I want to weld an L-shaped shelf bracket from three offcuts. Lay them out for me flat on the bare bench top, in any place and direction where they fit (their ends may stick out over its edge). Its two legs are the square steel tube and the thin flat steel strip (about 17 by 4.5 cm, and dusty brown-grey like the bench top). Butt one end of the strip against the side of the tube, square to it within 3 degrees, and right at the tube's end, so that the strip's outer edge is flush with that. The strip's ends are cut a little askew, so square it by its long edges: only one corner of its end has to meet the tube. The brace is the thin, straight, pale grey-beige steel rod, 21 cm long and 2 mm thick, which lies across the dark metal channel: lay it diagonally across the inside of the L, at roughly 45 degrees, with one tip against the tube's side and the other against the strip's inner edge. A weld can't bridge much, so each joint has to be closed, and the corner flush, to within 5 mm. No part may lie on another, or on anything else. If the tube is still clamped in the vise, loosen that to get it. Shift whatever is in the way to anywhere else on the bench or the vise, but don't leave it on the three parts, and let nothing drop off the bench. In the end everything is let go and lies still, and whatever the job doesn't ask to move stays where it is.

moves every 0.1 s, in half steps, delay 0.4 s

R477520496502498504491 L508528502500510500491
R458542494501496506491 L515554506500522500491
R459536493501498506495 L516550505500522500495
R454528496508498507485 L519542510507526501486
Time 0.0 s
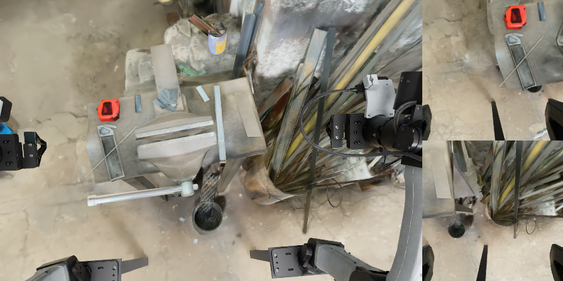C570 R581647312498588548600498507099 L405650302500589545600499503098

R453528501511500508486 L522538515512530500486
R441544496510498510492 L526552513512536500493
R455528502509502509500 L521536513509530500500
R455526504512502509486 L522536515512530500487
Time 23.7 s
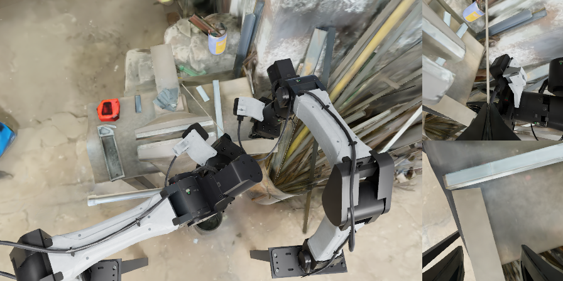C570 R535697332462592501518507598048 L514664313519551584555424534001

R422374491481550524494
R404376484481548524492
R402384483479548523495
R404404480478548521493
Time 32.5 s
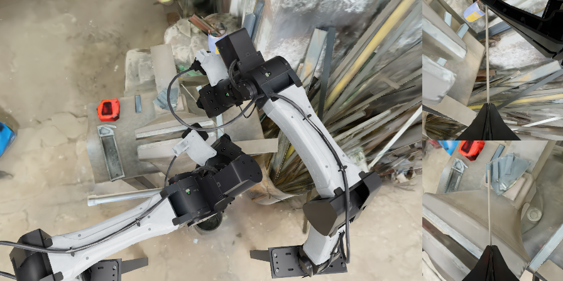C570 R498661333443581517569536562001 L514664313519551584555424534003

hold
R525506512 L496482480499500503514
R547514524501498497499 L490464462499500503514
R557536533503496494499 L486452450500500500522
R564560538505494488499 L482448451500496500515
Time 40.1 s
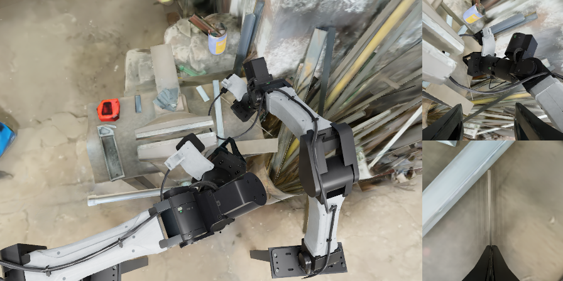C570 R528718358471592526566499575001 L512655303518551584555424534045

R499500498500500500514
R499500498500500500506
hold
hold
hold
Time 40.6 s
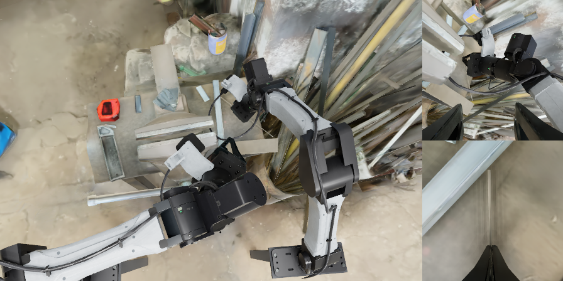C570 R528719357471592526566499575003 L512655303518551584555424534045

hold
hold
R500498500501500502509
R500498500501500502509
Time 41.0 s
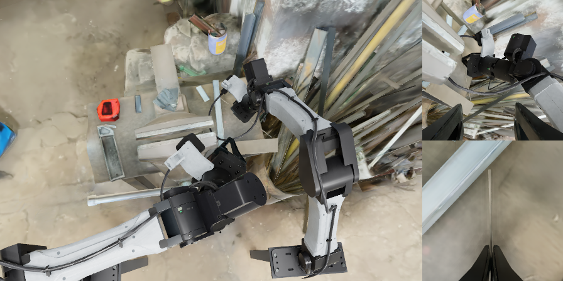C570 R528719357471592526566500575004 L512655303519551584555424534045

R500498500500500500506
R498496501
R499494503
R499494503
R499494503
R499494503
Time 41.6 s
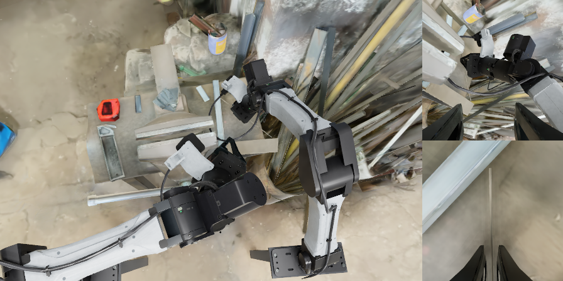C570 R528719357471592526566500575013 L512655303519551584555424534045

R499496503
R499496503
R499496503
R499496503
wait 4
R500476500
R502452499
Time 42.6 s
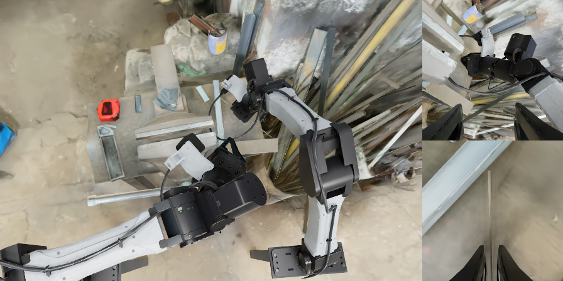C570 R528719357471592526566499575013 L512655303519551584555424534045

R510422490501500502513
R521402480501500502513
R535376465501500502524
R545356462504500503518
R549362460504498503522
R546378454501498502514
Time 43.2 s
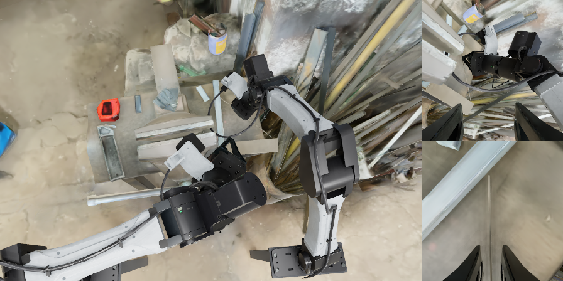C570 R528714357472593525566500575022 L512655303519551584555424534045

R529426461497496499507
R515464469495496498500
R506488478496496500500
R503492485
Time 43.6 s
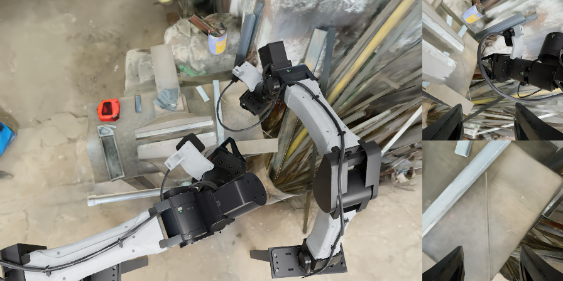C570 R534694353471592528567499574051 L512655303519551584555424534045

R502490492
R502490495
R503490496
R503490496
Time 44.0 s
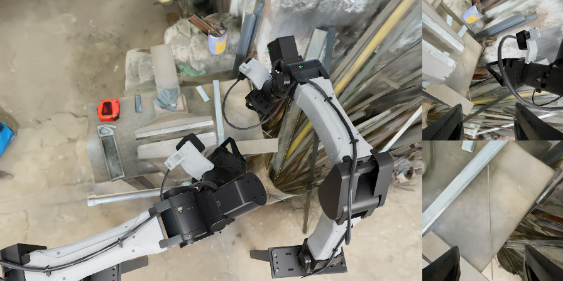C570 R537689350471592526567500574055 L512655303519551584555424534045

R503492496
R501496497
R501504497
R501510497
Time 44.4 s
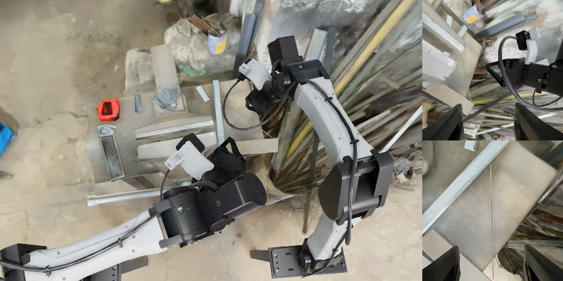C570 R537688350471592525566500575055 L512655303519551584555424534045

R501508497
R500506500
hold
hold
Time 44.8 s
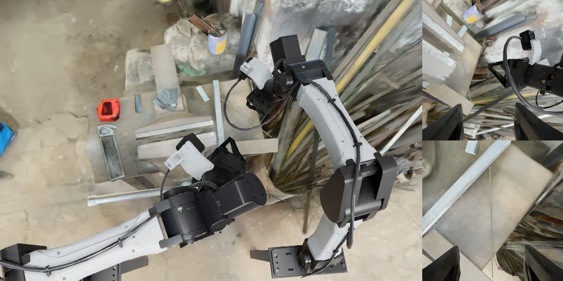C570 R537687349470592527566500575055 L512655303519551584555424534045

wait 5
R499528503497500495491
R499554503492500490491
R498582501488502486480
R497602504485502481485
R497604504485502481492
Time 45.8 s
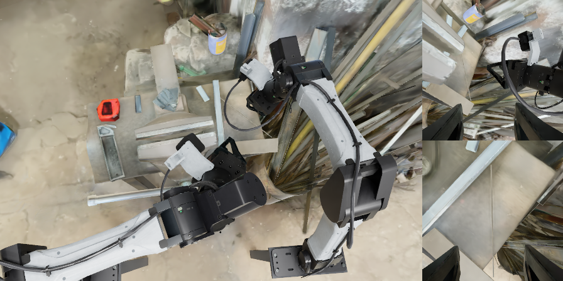C570 R537687349470592526566500575053 L512655303519551584555424534045

R495596503487502480487
R495584503489502483487
R496572502491502484493
R498566501491502487500
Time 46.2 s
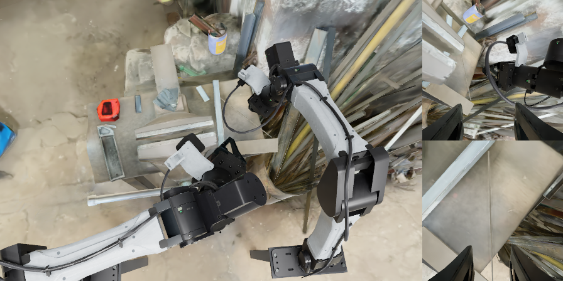C570 R538697349475594521566501575033 L512655303519551584555424534045

R499548498492502490500
R499542498495502491500
R496540497496502493500
R496542497496502493500
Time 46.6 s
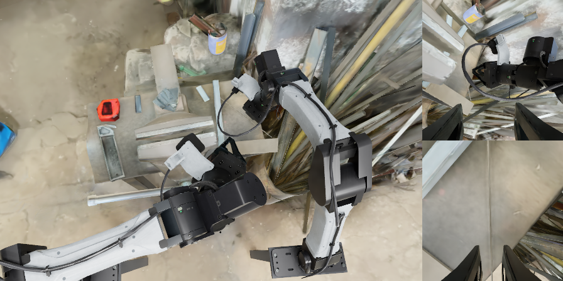C570 R538708349481597516566500575020 L512655303519551584555424534045

R495544496494502494500
R497542495494502494500
R497538495494502494500
R497536495494500494500
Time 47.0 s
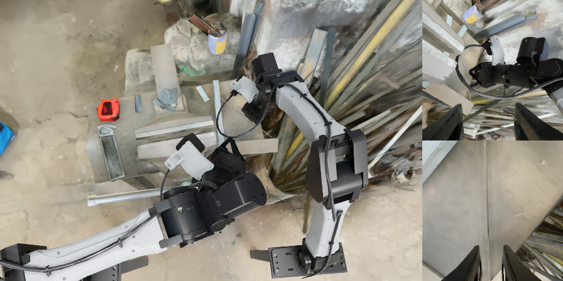C570 R538712350483597516566500575020 L512655303519551584555424534045

R495538496495500496500
R496534493494500494500
R495530491494500494500
R496524493495500496500
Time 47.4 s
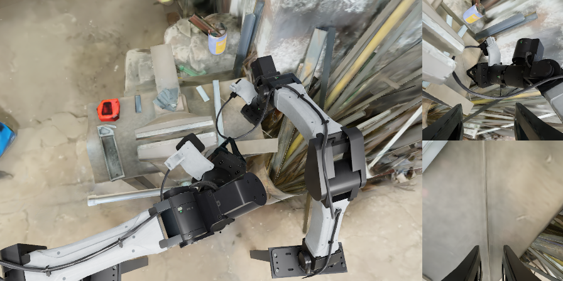C570 R538715350483597515567500574020 L512655303519551584555424534045

R496522493495500496500
R498522492495500496500
R496520493495500496500
R498520492495500496500
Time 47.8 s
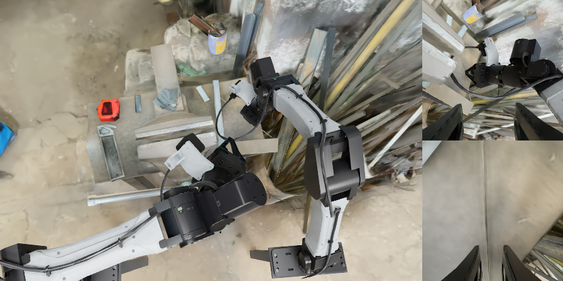C570 R538717350484597515567499574020 L512655303519551584555424534045

R499516494
R501506497
hold
hold
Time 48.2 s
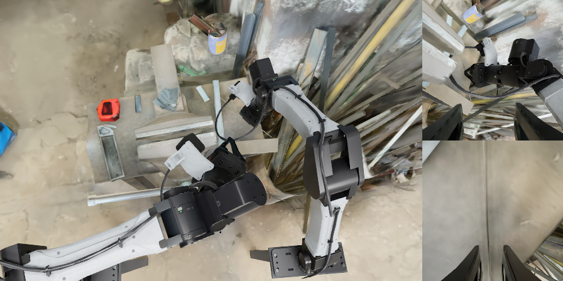C570 R537718350484598515567499575020 L512655303519551584555424534045

hold
hold
R500500500
R500502500
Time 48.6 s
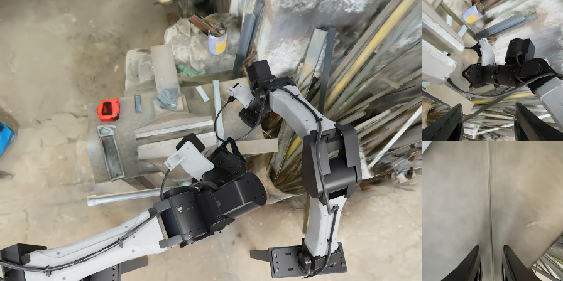C570 R537720349486598513567500575020 L512655303519551584555424534045

R500502500500500500488
R500502500500500500488
R500502500500500500494
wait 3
R500502500500500500492
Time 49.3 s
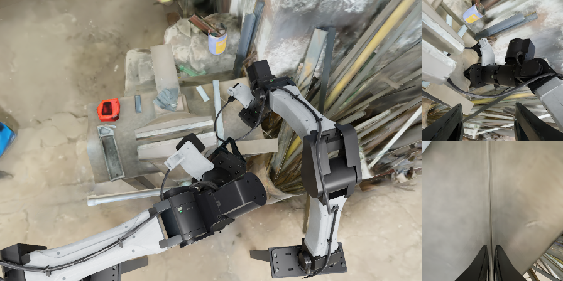C570 R537720349486598513567499575008 L512655303519551584555424534045

R500502500500500500492
hold
hold
hold
hold
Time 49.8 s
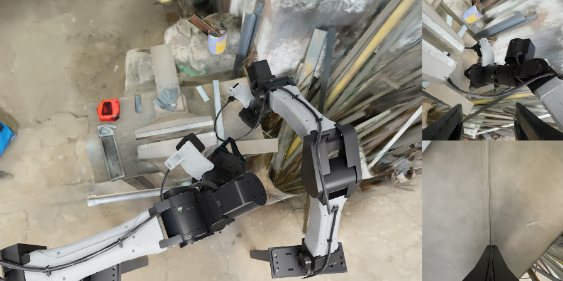C570 R537720349486598513567499575000 L512655303519551584555424534045

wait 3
R500498500
R500494500
R500494500500500500516
R500496500500500500516
R500496500500500500512
R500496500
R500496500
R500496500
R500496500
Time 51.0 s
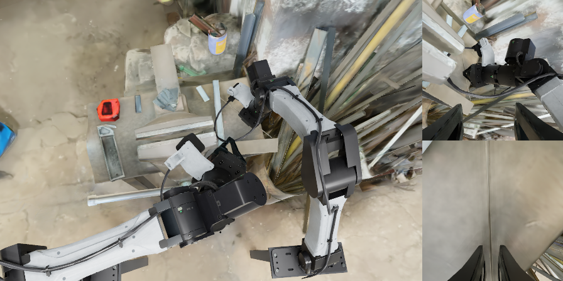C570 R537720349486598514567499575015 L512655303519551584555424534045

R500496500
R498496501
R499496503
R499496503
R499496503
R499496503
R499496503
R499496503
R499496503
R499496503
R499496503
R499496503
R499496503
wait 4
R500476500
R500454500
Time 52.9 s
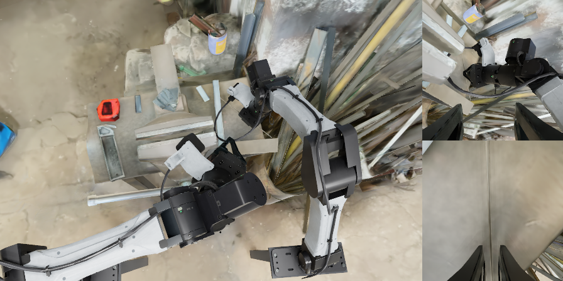C570 R537719349486598513567500575015 L512655303519551584555424534045

R502426499503500505510
R505408493508500510510
R510382485513500516523
R508362486518498524519
R512364489519498526523
R512378489518496524514
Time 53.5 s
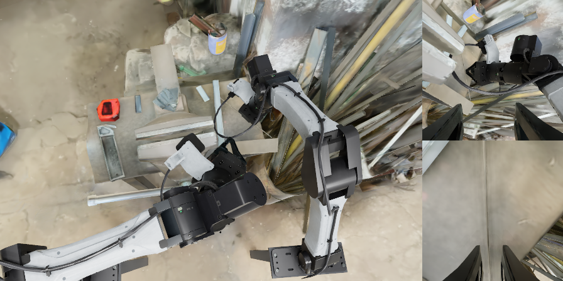C570 R537714350485598514567499575022 L512655303519551584555424534045

R506424490510496518507
R500462491504494511500
R498486492499494507500
R500494496500496504500
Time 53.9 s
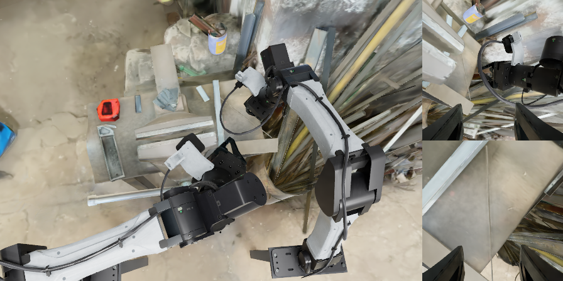C570 R538694349477594524567498574051 L512655303519551584555424534045

R501494497
R502492499
R502494499
R503494501
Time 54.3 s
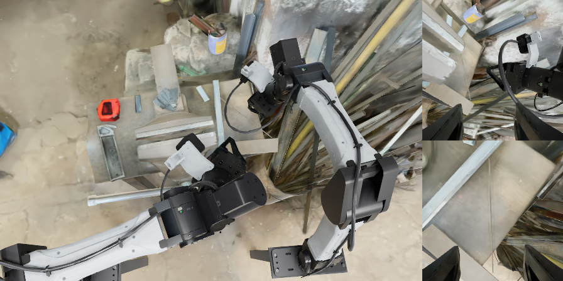C570 R538688348472593526567499575055 L512655303519551584555424534045

R500494500
R500496500
hold
hold
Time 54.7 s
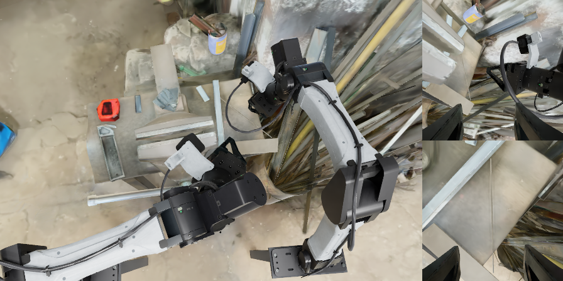C570 R539688348471592525566500575055 L512655303519551584555424534045

hold
R500504500
R500504500
hold
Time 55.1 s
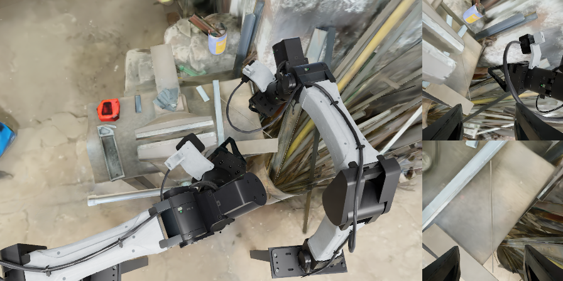C570 R539687348470592526566500575055 L512655303519551584555424534045

hold
hold
hold
hold
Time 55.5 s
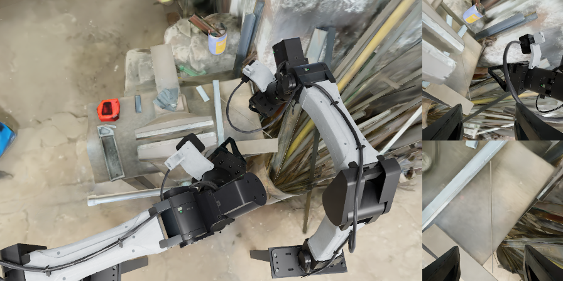C570 R539687348470592526566500575055 L512655303519551584555424534045

hold
hold
hold
hold
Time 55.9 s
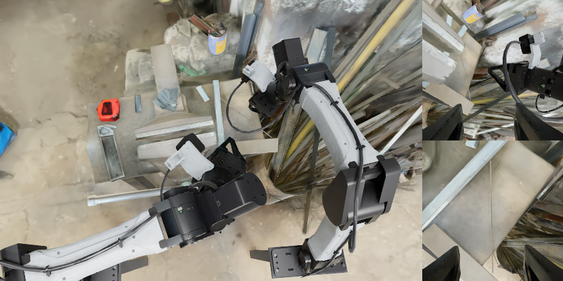C570 R539687348470592526566500575055 L512655303519551584555424534045

hold
hold
hold
hold
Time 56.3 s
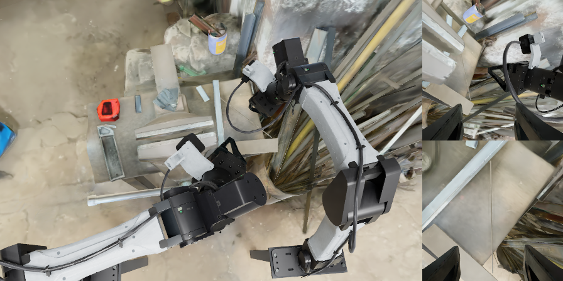C570 R539687348470592526566500575055 L512655303519551584555424534045

done
